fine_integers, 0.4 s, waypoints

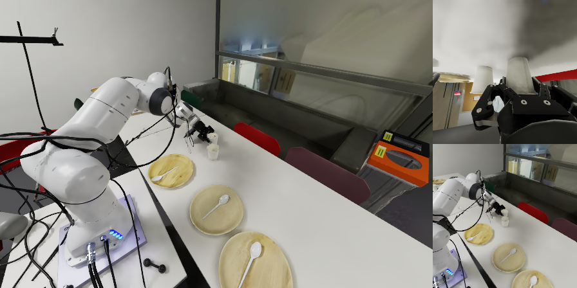R 657 220 53, 33 -76 -56, 92 40 1, 70. Camera 152 -455 681, 49 62 -62, 80 -60 2
65686,22034,5277,12328,18679,-6486,6975

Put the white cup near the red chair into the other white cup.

65171,20829,11788,12323,18698,-6567,7047
